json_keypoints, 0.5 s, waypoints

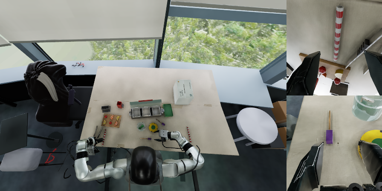R 196 -79 47, 0 87 -49, 100 -2 -4, 48. L 157 345 57, 28 -26 -93, -3 96 -28, 58. Camera 62 0 1050, 43 2 -90, 3 -100 -1
{"right": {"points": [196.7, -183.7, 106.9, 162.4, -78.9, 48.7, 230.2, -80.0, 46.3]}, "left": {"points": [123.4, 375.9, 167.7, 155.4, 381.9, 45.9, 157.7, 307.4, 67.5]}}

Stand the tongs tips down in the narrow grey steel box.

{"right": {"points": [174.4, -179.0, 95.9, 145.9, -73.1, 39.7, 202.1, -73.5, 38.7]}, "left": {"points": [123.1, 393.7, 166.0, 171.5, 414.7, 51.4, 162.4, 338.2, 59.8]}}
